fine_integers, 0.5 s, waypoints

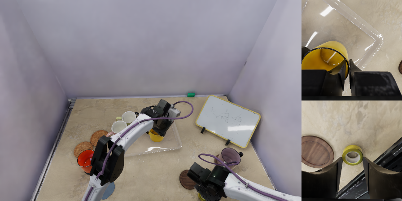R 125 -215 28, 20 -28 -94, -81 -59 1, 46. L 418 -56 76, 28 -42 -86, -76 -65 6, 6. Camera -50 45 837, 69 -4 -73, -5 -100 1
12471,-21546,2836,26204,-13369,4613,4596,41832,-5561,7631,25446,-11485,6479,554

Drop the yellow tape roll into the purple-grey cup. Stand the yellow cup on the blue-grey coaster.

13884,-23304,8699,26023,-13233,4485,0,38584,-3521,13361,26765,-9336,6040,0
